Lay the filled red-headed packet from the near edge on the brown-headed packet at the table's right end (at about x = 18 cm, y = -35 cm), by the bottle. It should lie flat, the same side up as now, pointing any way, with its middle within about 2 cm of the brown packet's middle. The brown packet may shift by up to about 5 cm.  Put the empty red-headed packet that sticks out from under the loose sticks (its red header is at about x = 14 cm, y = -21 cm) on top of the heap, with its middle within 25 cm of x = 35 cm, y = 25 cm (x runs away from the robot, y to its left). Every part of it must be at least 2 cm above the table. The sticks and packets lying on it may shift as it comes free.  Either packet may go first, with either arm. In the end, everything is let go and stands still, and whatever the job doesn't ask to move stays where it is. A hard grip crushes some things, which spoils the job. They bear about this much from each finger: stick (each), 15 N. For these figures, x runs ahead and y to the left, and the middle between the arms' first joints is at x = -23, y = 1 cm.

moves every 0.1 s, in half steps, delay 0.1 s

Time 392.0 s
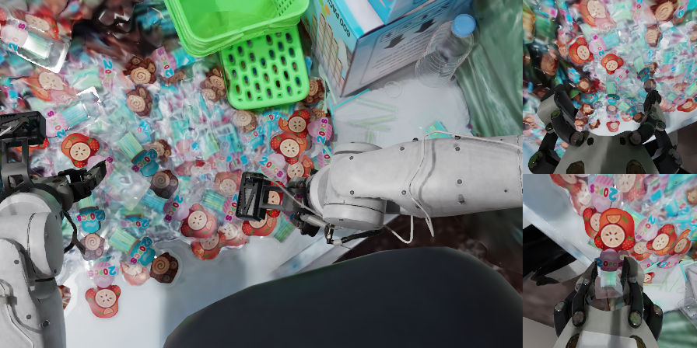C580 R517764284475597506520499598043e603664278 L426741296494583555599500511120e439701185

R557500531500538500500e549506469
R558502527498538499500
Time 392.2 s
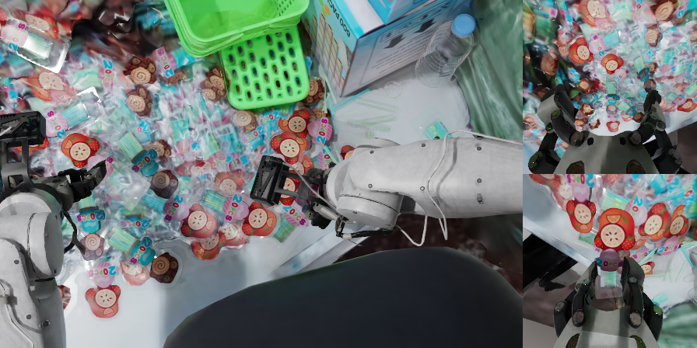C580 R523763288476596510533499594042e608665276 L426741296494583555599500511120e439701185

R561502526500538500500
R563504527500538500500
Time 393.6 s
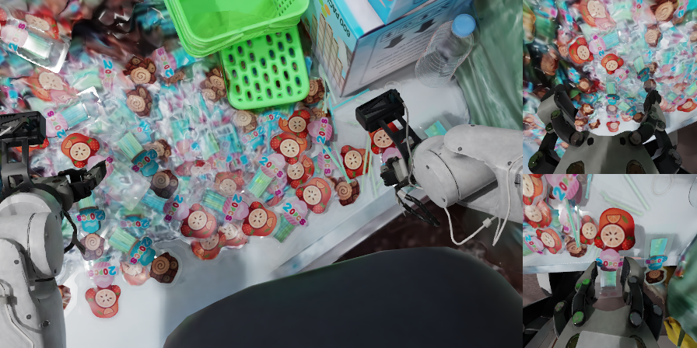C580 R557766303488596523588499548042e627662261 L426741296494583555599500511120e439701185

R515502505501508498500
R513502505500508500500
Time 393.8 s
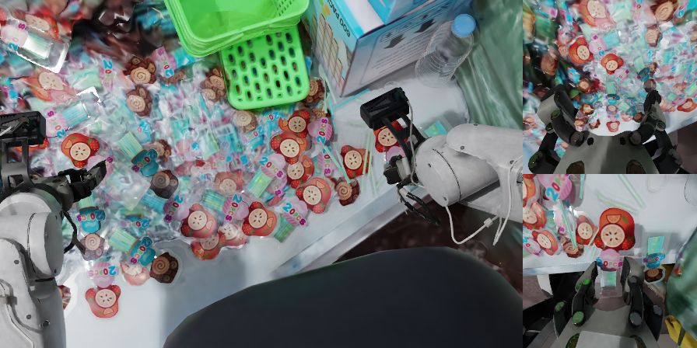C580 R558766303489597524589499545042e627662260 L426741296494583555599500511120e439701185

R516500508500508500500
R516500508500508500500
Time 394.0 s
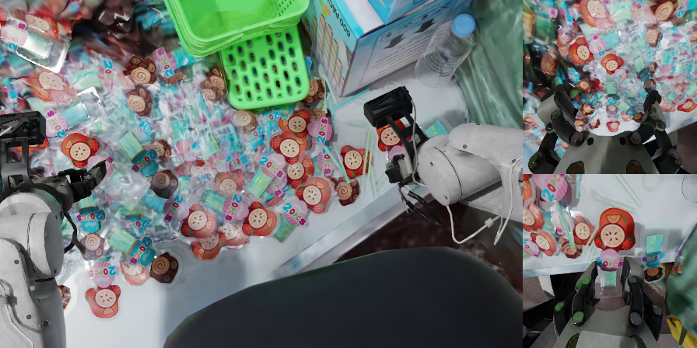C580 R559766304490597524590499543042e627662260 L426741296494583555599500511120e439701185

R511500506
R506502502
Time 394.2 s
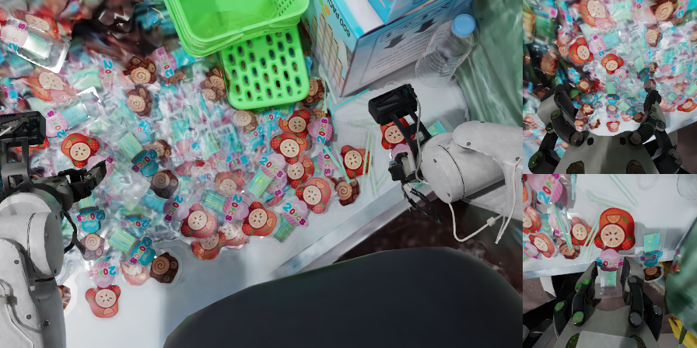C580 R560766305490597524591499541042e628661260 L426741296494583555599500511120e439701185

hold
hold
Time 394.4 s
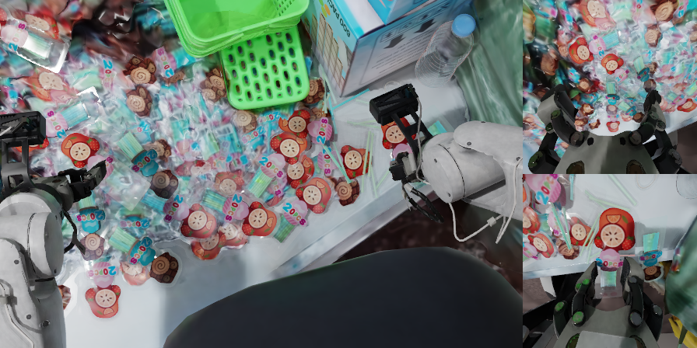C580 R561766305490597524591499540042e628661260 L426741296494583555599500511120e439701185

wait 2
R517502506
R530506511501500498500
R553510517502502494500
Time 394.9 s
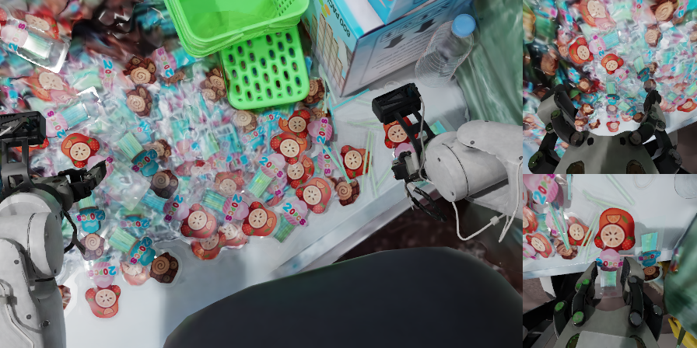C580 R563766305490597524591499540042e628661259 L426741296494583555599500511120e439701185

R565512519
R549510511
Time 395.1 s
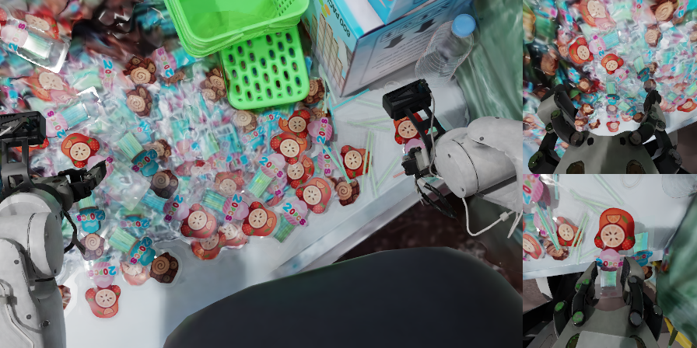C580 R568767308492596525592498540042e630660258 L426741296494583555599500511120e439701185

R549512511501502496500
R548516513501500496500
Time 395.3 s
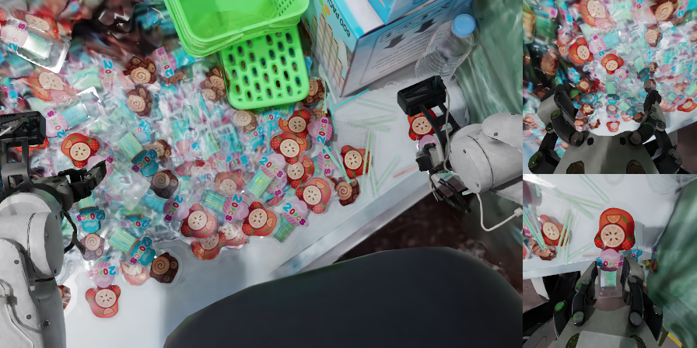C580 R573768309493596526592497540042e631659257 L426741296494583555599500511120e439701185

R549514511
R533518508501502496500
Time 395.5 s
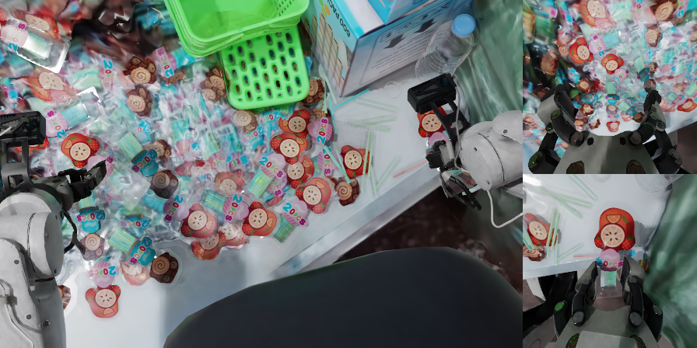C580 R578769311494596526592495539042e631658256 L426741296494583555599500511120e439701185

R528522506
R521522501
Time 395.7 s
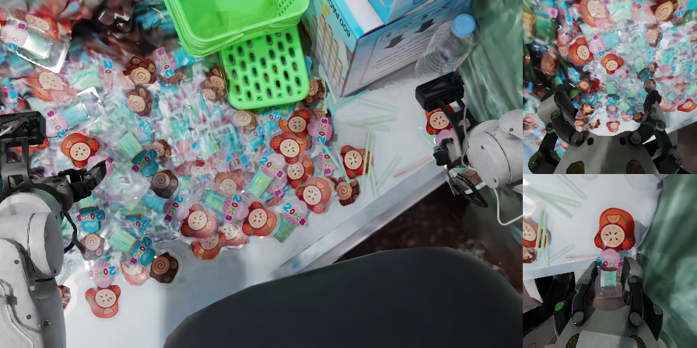C580 R581771312495596527592494539042e632658256 L426741296494583555599500511120e439701185

R511522500
R503522497
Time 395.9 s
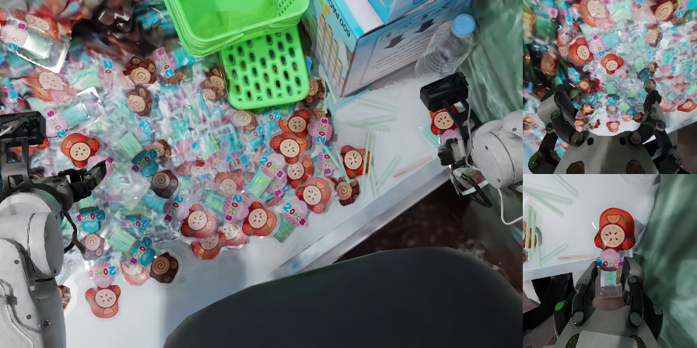C580 R583773313495596527592493538042e631659256 L426741296494583555599500511120e439701185

R499520496
R499516496
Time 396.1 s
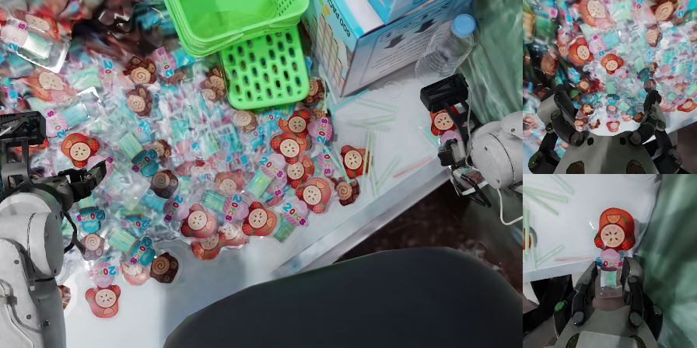C580 R584775313496596527592493538042e631660256 L426741296494583555599500511120e439701185

R499516496
R499518496
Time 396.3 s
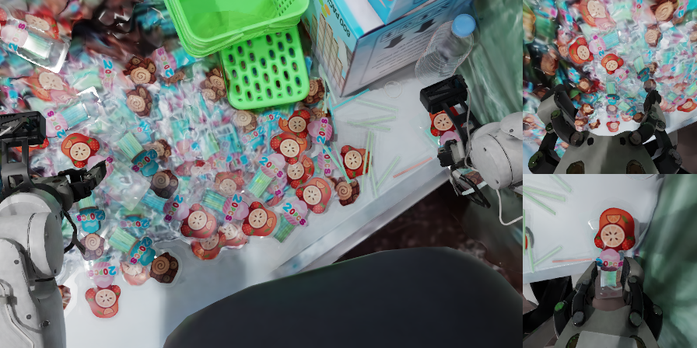C580 R584776313496596527592493538042e630660257 L426741296494583555599500511120e439701185

R498514495
R497508497498498499514
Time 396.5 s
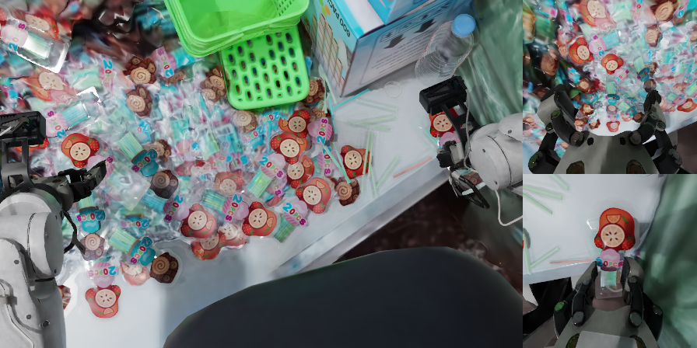C580 R584778313496596527592493538042e630661257 L426741296494583555599500511120e439701185

R497504497498498499506
R499502497500500500510e500508494
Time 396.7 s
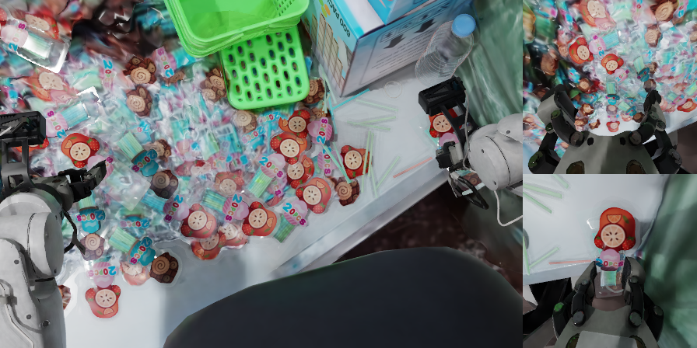C580 R584778312496596527592493539048e630661257 L426741296494583555599500511120e439701185

R498500499500500500506e503506492
R497500497500500500505
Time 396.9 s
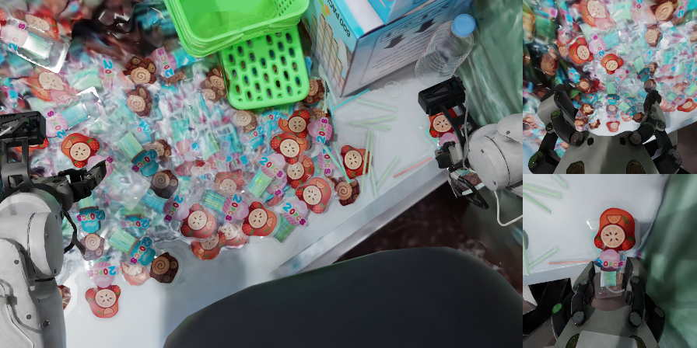C580 R584778312496596527592493539053e630662257 L426741296494583555599500511120e439701185

hold
hold
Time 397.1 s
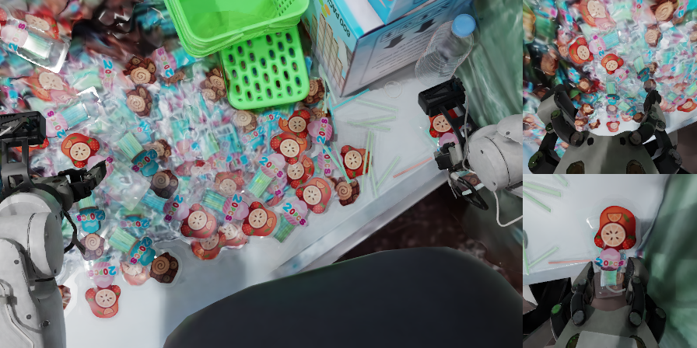C580 R584778312496596527592493539056e630662256 L426741296494583555599500511120e439701185

hold
hold
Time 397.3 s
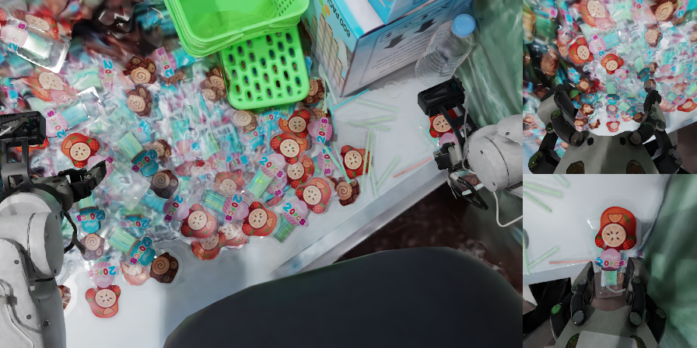C580 R583778312496596527592493539056e630662256 L426741296494583555599500511120e439701185

hold
hold
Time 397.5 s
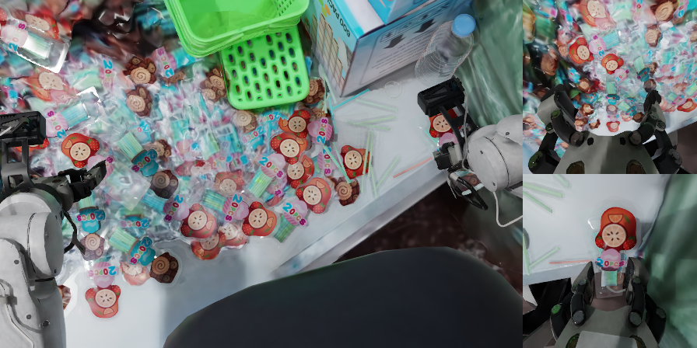C580 R583778312496596527592493539056e630662256 L426741296494583555599500511120e439701185

hold
R501484498
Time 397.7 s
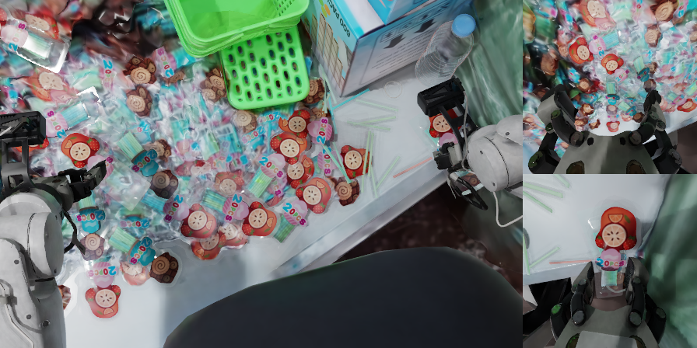C580 R583778312496596527592493539056e630662256 L426741296494583555599500511120e439701185

R501466498
R494454504498490499500
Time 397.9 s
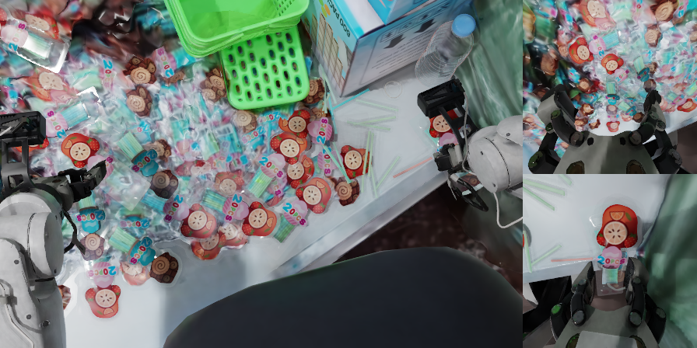C580 R583776311496596526592493539056e631661256 L426741296494583555599500511120e439701185

R487450506499480497500
R479458505499472496500
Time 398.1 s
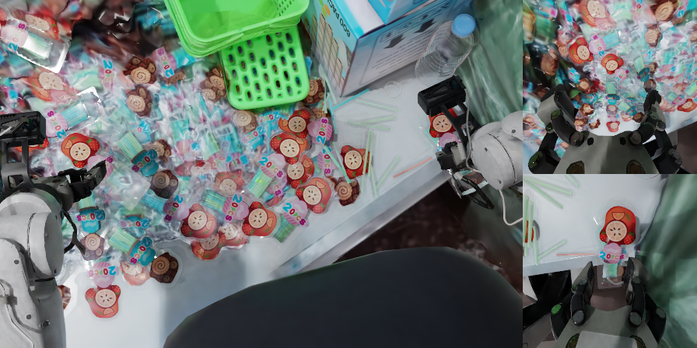C580 R583772311495597525590493544056e632659255 L426741296494583555599500511120e439701185

R473470499498468495500
R465482498496466494495
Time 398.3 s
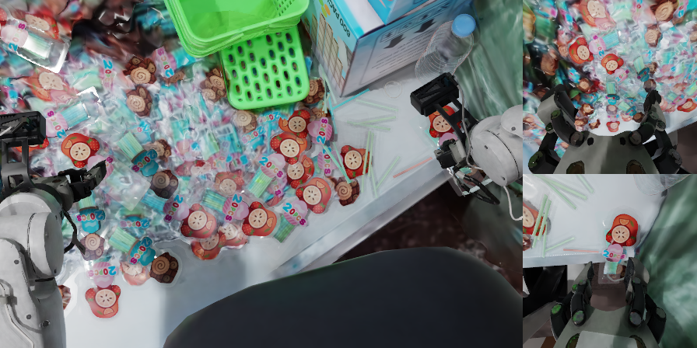C580 R580768311494597524584492554056e632657256 L426741296494583555599500511120e439701185

R458490498496466494495
R453496496498466495491
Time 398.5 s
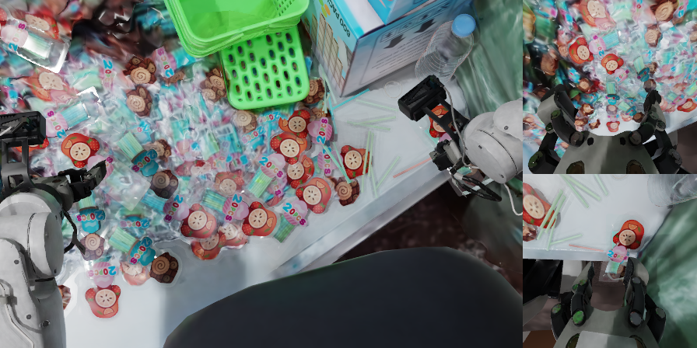C580 R577767310494598521576491564054e631657257 L426741296494583555599500511120e439701185

R453500496498464495494
R453502496496464494492
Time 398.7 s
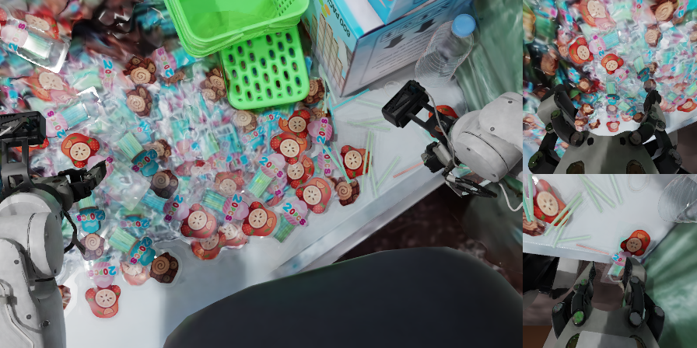C580 R572766310493598520567490573049e629659259 L426741296494583555599500511120e439701185

R455502497496466494494
R455502497496466492491e474522518
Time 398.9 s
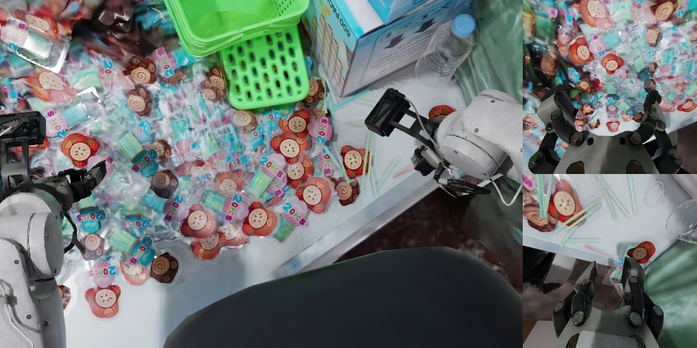C580 R568767309493598517556490582044e627660262 L426741296494583555599500511120e439701185

R455502497496466492494e472524518
R453504496495466496492
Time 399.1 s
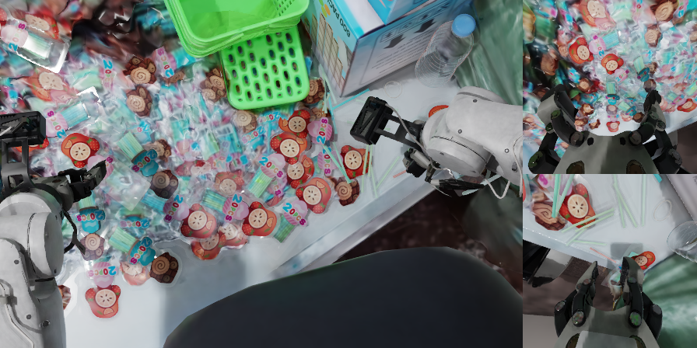C580 R563767308494599515545490589039e624662264 L426741296494583555599500511120e439701185

R455504497496466494494
R456502499498466493491
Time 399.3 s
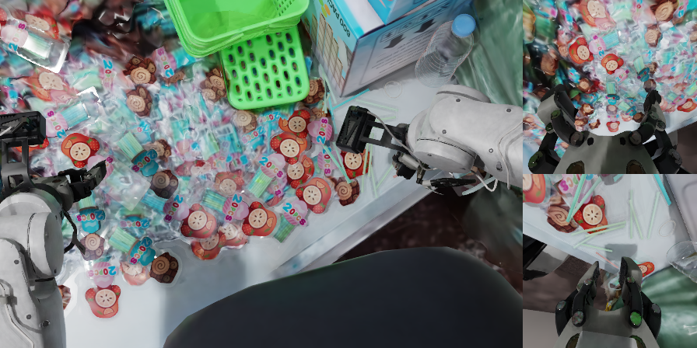C580 R559767307494599512533491594034e621664266 L426741296494583555599500511120e439701185

R454502498498466495494
R456504497496466494490
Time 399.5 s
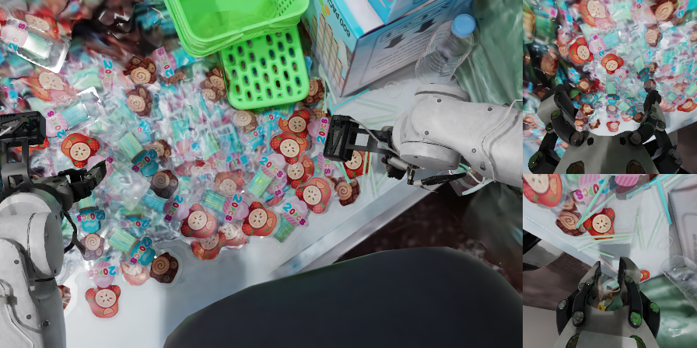C580 R554767306495599510520491598029e617665268 L426741296494583555599500511120e439701185

R458506498496468494493
R472504501499482496495
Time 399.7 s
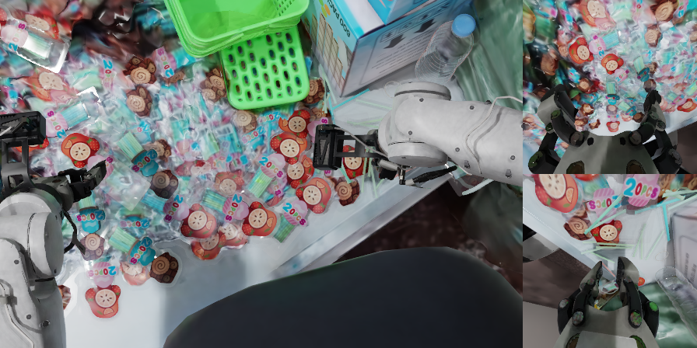C580 R550768306496600508508493599023e614666271 L426741296494583555599500511120e439701185

R480506502499486496493
R483510500498482495494
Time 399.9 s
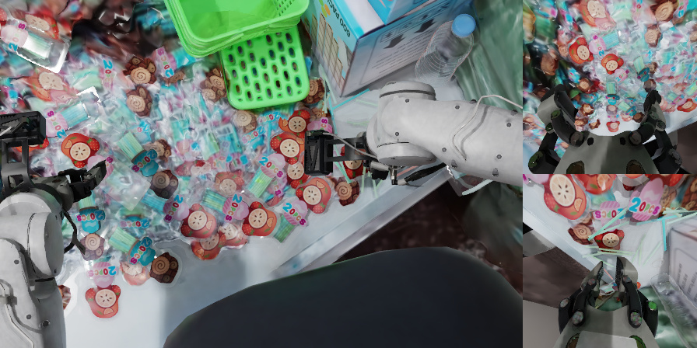C580 R547768305497600507501493600020e611667272 L426741296494583555599500511120e439701185

R481510500499484497500
R485508501499488497500
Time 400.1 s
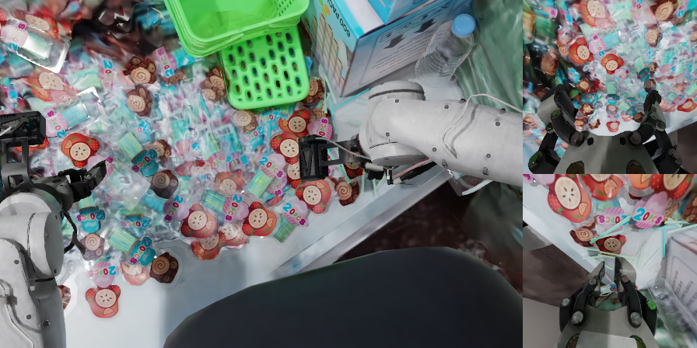C580 R545769305498600506495494600016e609668274 L426741296494583555599500511120e439701185

R489506500499492497500
R493506502501492498494
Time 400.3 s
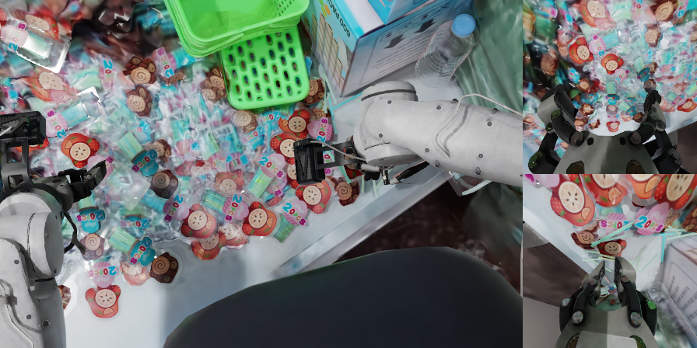C580 R544770305498600506491494599016e607668274 L426741296494583555599500511120e439701185

R494510500501492498494
R492512499498492499500
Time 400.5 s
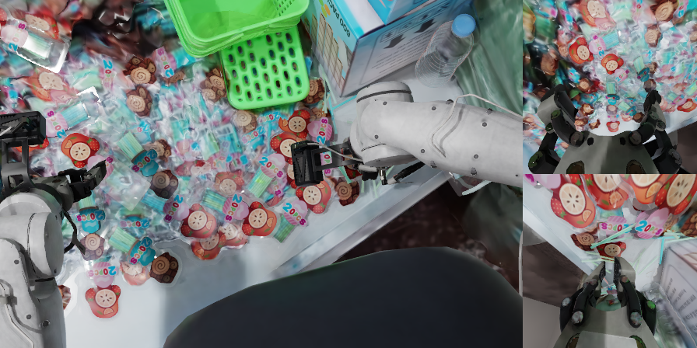C580 R543771305499600506488494599012e606669275 L426741296494583555599500511120e439701185

R492510499498492499500
R497506501
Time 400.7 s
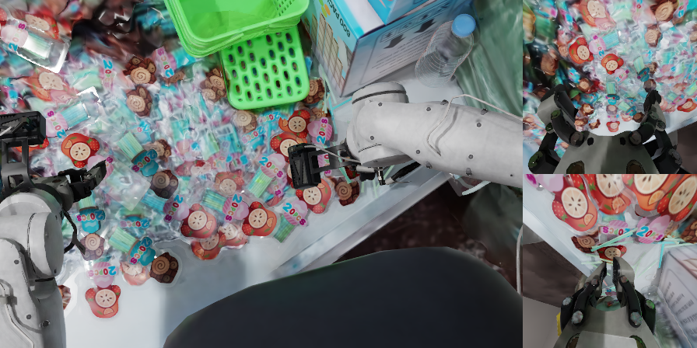C580 R542772305499600505485495599010e605669275 L426741296494583555599500511120e439701185

hold
hold
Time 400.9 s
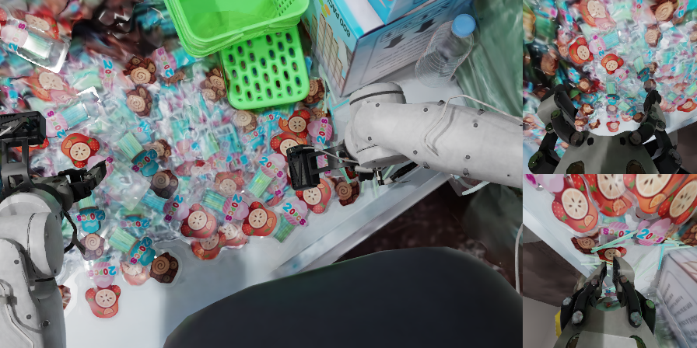C580 R542772305499600505484495599010e604669275 L426741296494583555599500511120e439701185

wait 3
R499506502
R501512503
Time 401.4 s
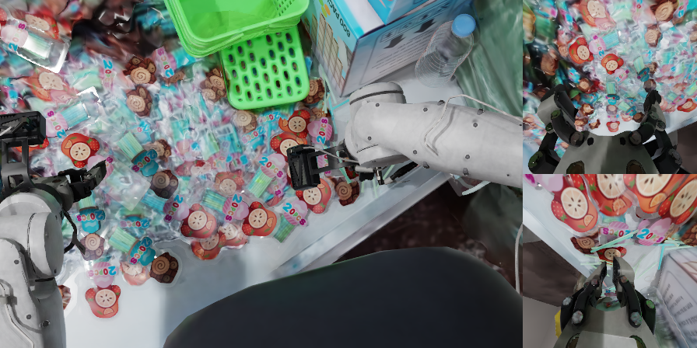C580 R542772305499600505484495599010e604669275 L426741296494583555599500511120e439701185

R503512499
R503514497498502499500
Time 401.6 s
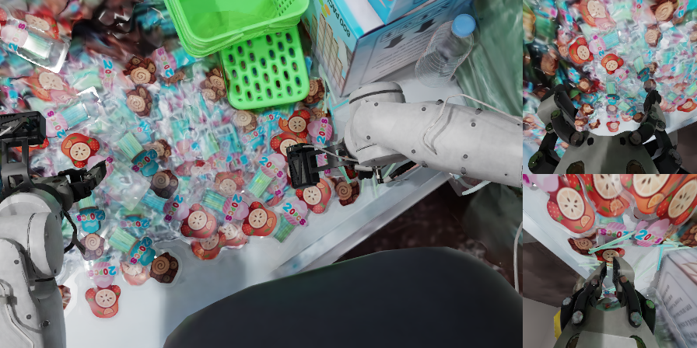C580 R542773306499600505484494599010e603670275 L426741296494583555599500511120e439701185

R501516496
R501512496
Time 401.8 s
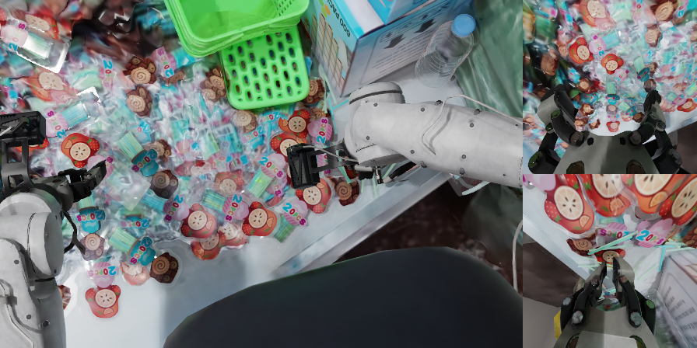C580 R542775306499600505484495599010e603670275 L426741296494583555599500511120e439701185

R501512496
R501514498500502500500
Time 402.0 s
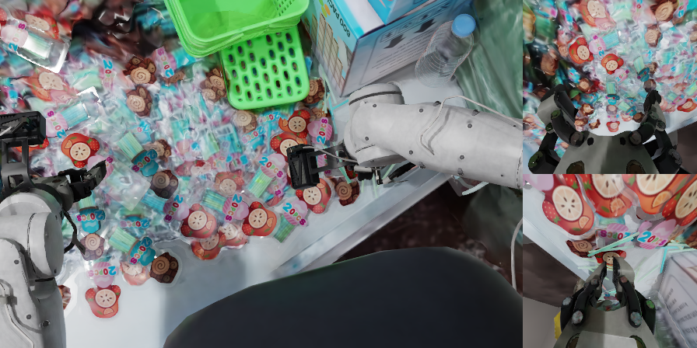C580 R542776306499600505485495599010e602671275 L426741296494583555599500511120e439701185

R501512496
R501510496
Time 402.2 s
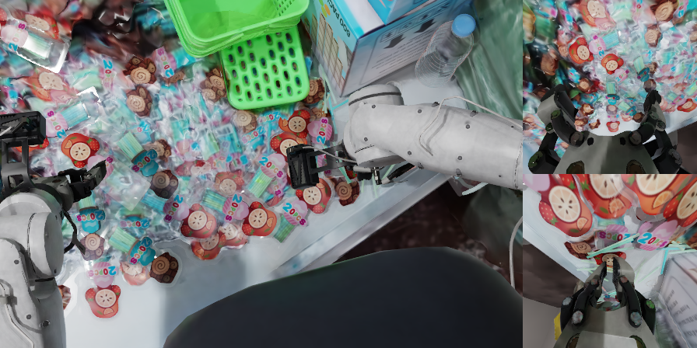C580 R542777306499600505485495599010e602671275 L426741296494583555599500511120e439701185

R501508496
R501508496
